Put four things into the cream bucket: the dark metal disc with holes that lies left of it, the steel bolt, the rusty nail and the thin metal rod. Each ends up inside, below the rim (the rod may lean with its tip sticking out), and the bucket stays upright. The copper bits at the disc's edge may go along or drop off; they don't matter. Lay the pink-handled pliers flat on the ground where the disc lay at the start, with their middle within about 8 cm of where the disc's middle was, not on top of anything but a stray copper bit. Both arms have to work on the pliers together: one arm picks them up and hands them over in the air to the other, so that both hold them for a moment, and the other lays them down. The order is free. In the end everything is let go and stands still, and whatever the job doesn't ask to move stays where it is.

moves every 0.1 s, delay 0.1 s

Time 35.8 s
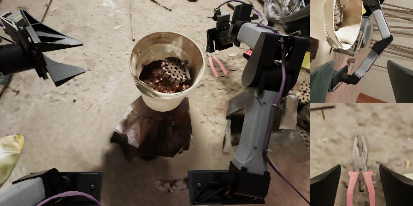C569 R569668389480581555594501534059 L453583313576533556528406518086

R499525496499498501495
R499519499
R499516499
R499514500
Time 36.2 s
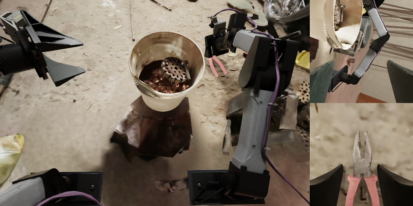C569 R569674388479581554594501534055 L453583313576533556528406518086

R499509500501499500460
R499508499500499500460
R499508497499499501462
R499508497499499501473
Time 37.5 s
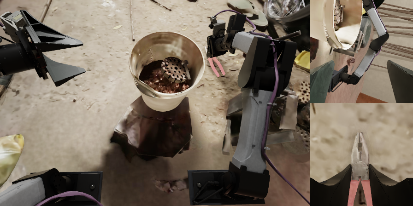C569 R569675388479581556594500534027 L453583313576533556528406518086

R488402515512499499490
R490409519513499499490
R493425520512500499490
R499468504504501500490
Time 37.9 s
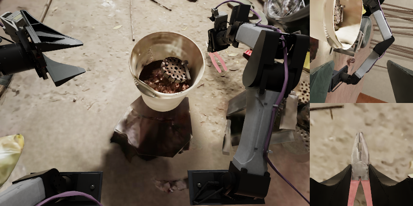C569 R566661389478578558593499536027 L453583313576533556528406518086

R504503489495502501490
R504502490496502501490
R503496498
R503491503
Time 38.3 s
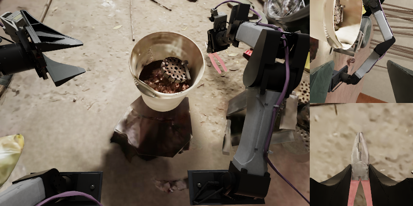C569 R565663385478581554593502536027 L453583313576533556528406518086

R503489505
R503489505
R503489505
R503489505
R503489505
R503489505
R503489505
R503489505
R503489504
R503489505
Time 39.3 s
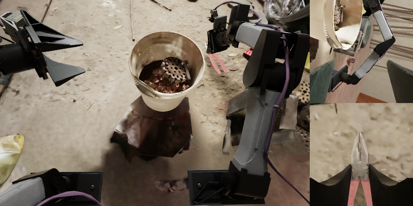C569 R565664385478582553593502536027 L453583313576533556528406518086

R499451504508500505490 L500502501499500500500
R495413504513500511490 L499503501
R489387501516500516490 L499503501
R486368504519499518490 L499503501
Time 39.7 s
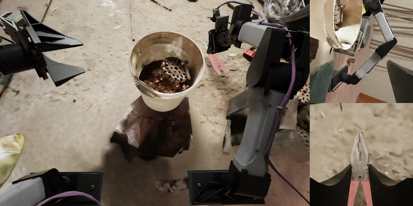C569 R564654383473578556594508534027 L453583313576533556528406518086

R480371499518498519490 L499503501
R474387490514497520490 L499503501
R460407481508495523490 L499503501
R449418477504494525490 L499503501
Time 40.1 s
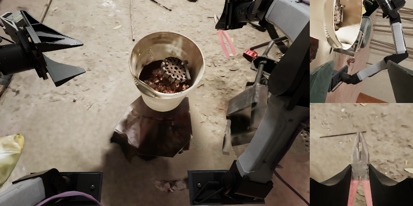C569 R560621384462564567592517536027 L453583313576534556528406518086

R437419475500492531490 L499502501
R430415473497491535490 L500502501
R419421468493490539490
R416426464490489541490
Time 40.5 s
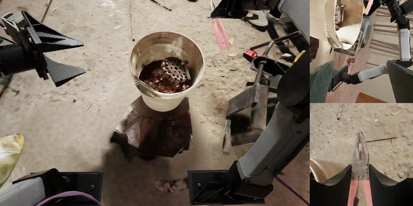C569 R547604378445553564583543536027 L453584313576534555528406519086

R416432459489490542490 L500500501
R417439455486490543490
R419452454482493540490 L509499504504501492500
R420461454478495537490 L519499508508503485500
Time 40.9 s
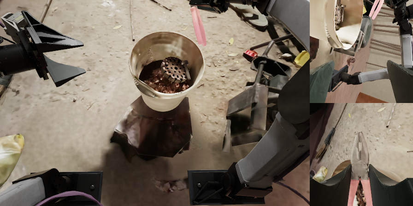C569 R523589370424532557558572538027 L452583315576532557529405515086

R420471453475496535490 L526502505504504478500
R421476455475497534490 L530505501497505474500
R423489459472498533490 L526510502490503475500
R425500464469500532490 L522513505486502478500
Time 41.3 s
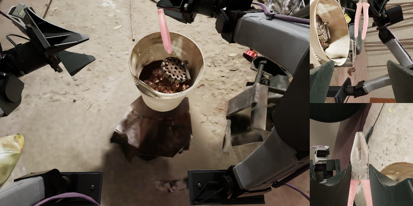C569 R497584357413512549529591529028 L458582320580506560516402488086

R438502472471502527490 L518514507485500485500
R449504479474503523490 L515515509487499490500
R468510491481504515490 L510509506492498495500
R480519498485505508490 L506505504494498497500
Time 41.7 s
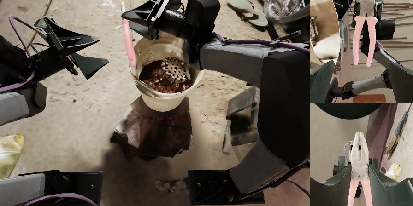C569 R475583345410499543503599511028 L463587322582499557502400497086

R490517503490505504490 L502502501497498498500
R496510505494504502490 L501502500
R500509504495503500490 L501502500
R501513502495502499490
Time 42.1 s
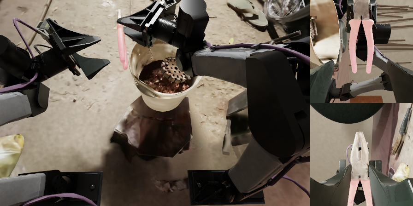C569 R472587345411499546500600501028 L463587322582500558501400499086

R501512502496502499490 L502501500
R500510502497501499490 L502502500
R499509501497501499490 L502502500
R499508501497501499490 L502501500
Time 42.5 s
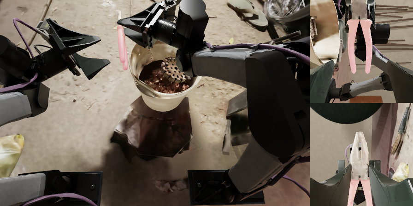C569 R473588345411501546501600499028 L463587322582500558500400499086

R499506501 L502501500
R498506501 L501502500
R498505500
R498505501 L502502500
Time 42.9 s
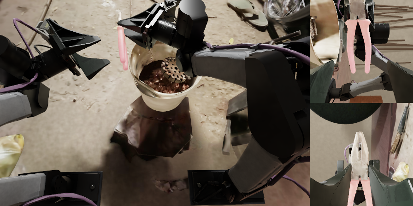C569 R473589345411502546501600498028 L463587322582500558500400499086

R499505501 L502501500
R499505501 L502501501
R498505501 L501501501
R498505500 L501501501
R498505501 L502501500
R499505501 L502501500
R499505501 L502501500
R499505501 L514498509500499499500
R498505501 L525495517501498499500
R498505500 L531494522502498498500
R499505501 L528490525503496498500
R499505501 L523490525502496498494
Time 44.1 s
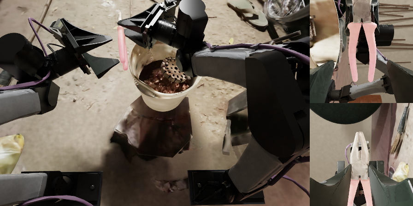C569 R473589345411502546501600498028 L471589325582500557500400500086

R499505501 L521490523502496498494
R499505501 L514489518502497499460
R500505501 L509489512502497499460
R500505501 L505489509502497499460
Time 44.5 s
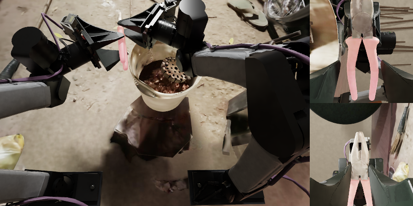C569 R473589345411502546501600498028 L476589329582500558500400500058

R499503500 L504491507502498499460
R499503500 L504491507502498499460
R500503500 L504491507502498499460
R500503500 L503496505501498499490
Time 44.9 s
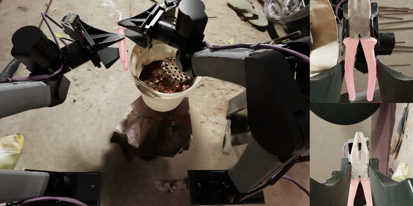C569 R473589345412503547502600498028 L476589330581500558500400501049

R500503500 L501501503500498500490
R499503500 L500501503
R499503500 L501500503
R500503500 L501501503
R500503500 L501500503
R500503500 L500501503
R500503500 L501501503
R500503500 L501500503
R500503500 L501500503
R500503500 L500500503
R500502500 L501500503
L501500503
L500500503
L500499503
R499504500499500500540 L500500502
R499506500499500500540
R499506500499500500537
R499507500499500499505 L500498500
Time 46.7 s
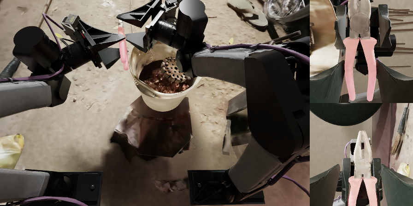C569 R473589345412502547500600497068 L476590330581501559500400502049

R518496489502499499500 L483485492506500499490
R538483478504499500500 L467474484511501499490
R551479471503500497500 L454478492511502509490
R557470473505501496500 L452483502510504520490
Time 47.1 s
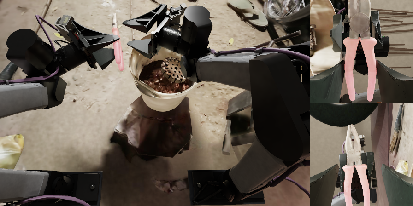C569 R479592342413506549502600491069 L470590330579501561501400501049

R559476484499506484485 L453499518511507530490
R562488496492511473485 L453504530518509537490
R566490503493513466478 L452508535524512542490
R567480512500511462487 L452517538524513544490
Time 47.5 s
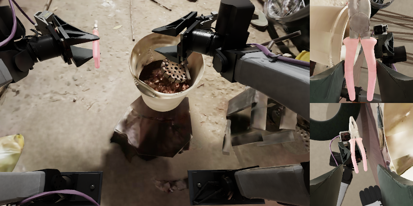C569 R500593337422535551517592464053 L454597335576531556525405519049

R569491516497510459480 L462528536523514545490
R571508518492510457487 L472535534522514546490
R572518519486510458491 L482552525516512545490
R574526518480511459500 L489566518510510544490
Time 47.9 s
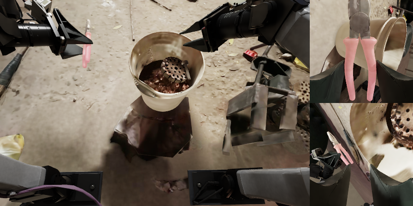C569 R521594338449572548544569443030 L442610343562558553566425506050

R573526516478513461500 L494572514506508543490
R572524516477514462500 L493576510503505543490
R564532513479512466500 L491580506500503544490
R557542512481511469500 L489580505499502544490
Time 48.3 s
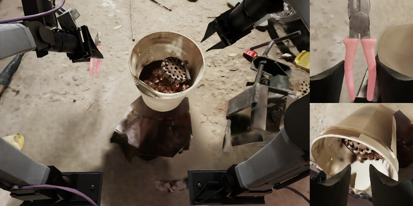C569 R542605341491597521554523419029 L442637349532580551594466494050

R543559505486506479500 L487573503500501536490
R531570501490502487500 L486565501500499529490
R520578496493500493500 L486555500500498518490
R513584490491499496500 L489548500500498511490
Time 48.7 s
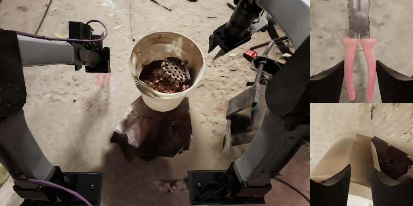C569 R551624345507599513552507415029 L441658350509586550600494492050

R507585489491499498500 L493535499500499505490
R506582490491499499500 L497525498
R505564491493498499500 L499519497499500502490
R505548492495499499500 L500518496
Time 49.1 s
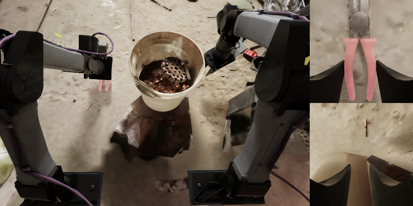C569 R552651343509599506551501414029 L438671349503587549600500493050

R505534495497499499500 L500515494498500501490
R505530496 L500512492497501501490
R505523494498498499500 L501506494498501501517
R505515492497498499500 L501503496499501500517
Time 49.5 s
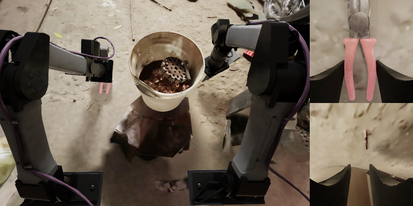C569 R552662343510599506551500414029 L438675348503588548600501493050

R502507493497498500500 L501503497499501500515
R498505495497498501500 L502503496
R498505495498498501500 L503481499501501500500
R499505495498498501500 L503459502502501499500
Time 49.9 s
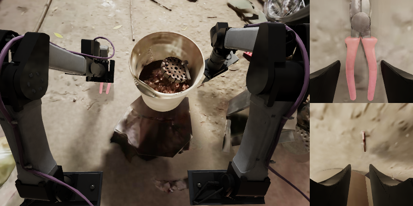C569 R552664343510599505551499414029 L438675348502588547600502494066

R499505495498498501500 L500445501
R499505495498498501500 L497434506506500499500
R499504495498498501500 L492431500506500498500
R499504495498498501500 L488434491503500497500
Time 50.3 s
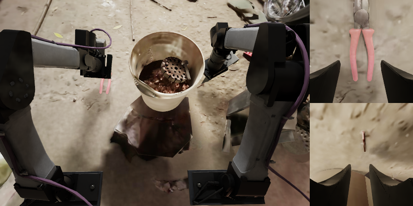C569 R552664343510599505551499414029 L437661347502589546600502493066

R499505495498498501500 L484434488503500497500
R499504495498498501500 L482434489505500497500
R499504495498498501500 L483452488504500498500
R499504496498498501500 L483470485503501498500
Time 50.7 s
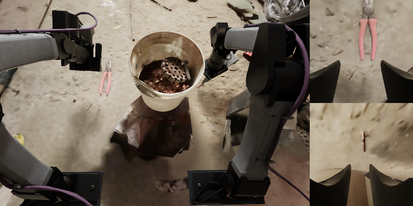C569 R552664343510599505551499414029 L432639343502587549600501494066

R499504495498498501500 L481492482
R499504496498498501500 L479504481
R499504495498498501500 L486503488
R499504496498498501500 L494496495502501498500
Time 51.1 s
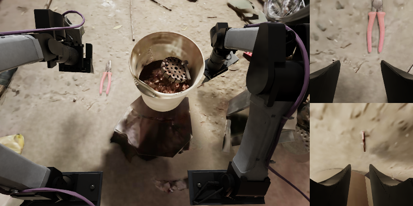C569 R552664343510599505551499414029 L426640339502588547600501495066

R499504496498498501500 L501500496501501499500
R499504496498498501500 L503507493498501499500
R499504496498498501500 L502506493
R499504496498498501500 L502505494
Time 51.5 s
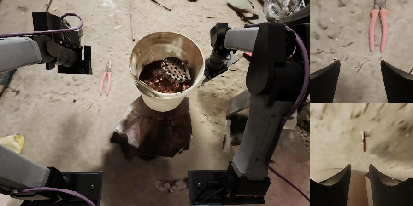C569 R552664343510599505551499414029 L426640338502588547600501494066

R499504496 L502505494
R499503496 L502505494
R499502497 L502505494
R499501498 L502505494
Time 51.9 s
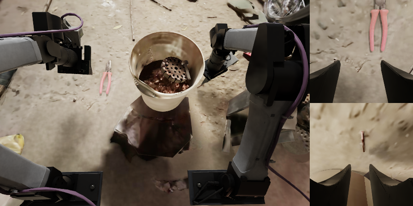C569 R552665342509600504552499415029 L426641338502588547600501494066

L502504496
R500501498 L502502498
R500501498 L502501499
R500501498 L502501499
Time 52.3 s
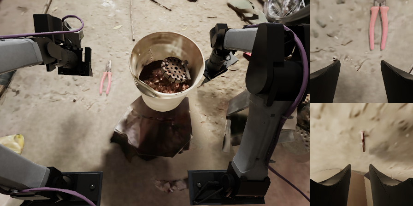C569 R552665342509600504552499415029 L426641337502589546600501494066

L502501499
hold
hold
hold
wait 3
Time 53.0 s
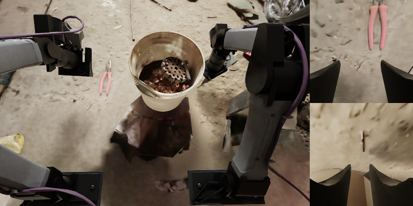C569 R552665342509600504553499415029 L426642336503589546600500494066

R506509499
R512518500
R513523500
R512523500
R507518502
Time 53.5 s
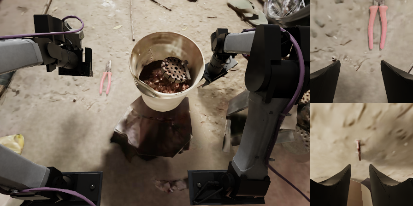C569 R554671341509600502553497415029 L426642336503589546600500494066

R503515503
R502513504
R502511504
R502511503
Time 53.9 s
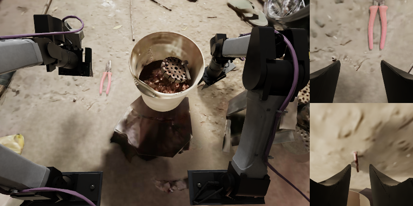C569 R555676341508600502553497415029 L426642336503589546600500494066

R502512504
R502511503501501500471
R502511502501501499471
R503511500500502498488
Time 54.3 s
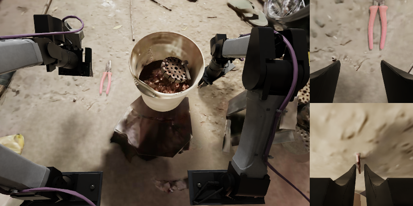C569 R555676341507600503554499416008 L426642336503589546600500494066

R502511500
R502511500
R502511500
R502511501
R502511500
R502511501
R502511501
R503488505502502498497
R503465510504502498497
R503449514505502498497
R504433525510502498497
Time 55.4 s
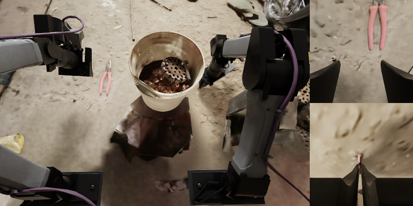C569 R555676339507600499554495416004 L426642336503589546600500494066

R505439534514502497497
R505453535514502497497
R501479518507502498497
R498497503501501498497
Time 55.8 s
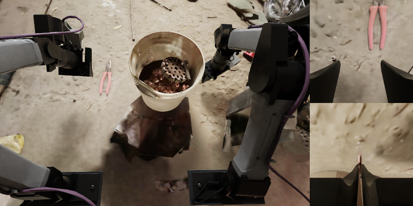C569 R555665342507600502554498416004 L426642336503589546600500494066

R498498503
R500497503502502498497
R501497502501502498497
R501497502501502498497
R501496504502502498497
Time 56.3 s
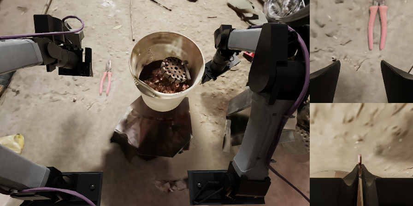C569 R555666341507600502554498416004 L426642336503589546600500494066

R501496504502502498497
R501496504502502498497
R501495505502502498497
R501495505502502498497
R501496505502502498497
R501495505
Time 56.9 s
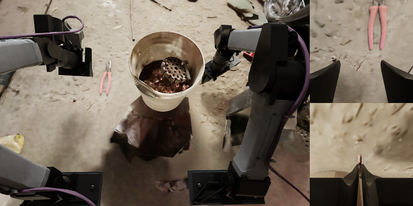C569 R555666341507600501553497415004 L426642336503589546600500494066

R501496505
R501495505
R501460510505500498497
R501425516507500498497
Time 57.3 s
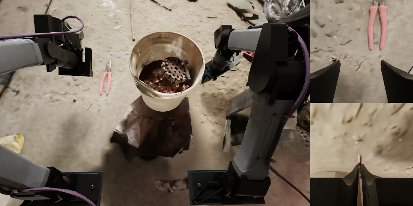C569 R555666340507600500553496415004 L426642336503589546600500494066

R501400522510500498497
R502386534517500498497
R502389530517500498497
R500398518512500498497
